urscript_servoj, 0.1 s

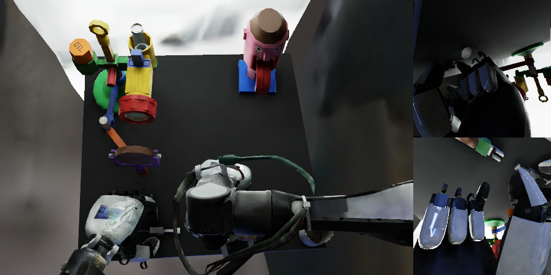R joints -9 -89 47 -42 -86 41, 304 -4 71, -15 63 -76, -80 37 47, 39, tips 42 98 62, 44 35 68, 24 70 -1, 38 69 -17, 50 68 -32. L joints 66 -60 34 -41 -68 77, 295 95 12, 0 -71 -70, 100 -1 1, 27, tips 22 -94 76, 22 -39 77, 20 -72 15, 37 -71 4, 53 -69 -8. Camera 150 -3 854, 37 -2 -93, -3 -100 0
servoj([-0.1633, -1.5453, 0.8235, -0.7366, -1.4949, 0.7160]) # right
rq_move(150) # right
set_thumb([0.042, 0.098, 0.062]) # right
set_index([0.044, 0.035, 0.068]) # right
set_middle([0.024, 0.070, -0.001]) # right
set_ring([0.038, 0.069, -0.017]) # right
set_little([0.050, 0.068, -0.032]) # right
servoj([1.1581, -1.0543, 0.5936, -0.7221, -1.1823, 1.3430]) # left
rq_move(184) # left
set_thumb([0.022, -0.094, 0.076]) # left
set_index([0.022, -0.039, 0.077]) # left
set_middle([0.020, -0.072, 0.015]) # left
set_ring([0.037, -0.071, 0.004]) # left
set_little([0.053, -0.069, -0.008]) # left

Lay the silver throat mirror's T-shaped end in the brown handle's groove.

rq_move(132) # right
servoj([1.1554, -1.0672, 0.5894, -0.7261, -1.1911, 1.3506]) # left
rq_move(255) # left
set_thumb([0.023, -0.086, 0.073]) # left
set_index([0.022, -0.046, 0.075]) # left
